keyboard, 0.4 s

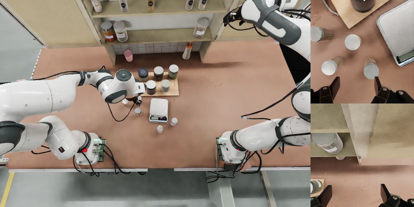R 452 573 723, -1 93 36, 100 0 4, 84. L -160 863 346, -2 100 3, 83 4 -56, 65. Camera 1048, -1 93 36, 100 1 0

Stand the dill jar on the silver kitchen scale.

L> d1 f29 s16
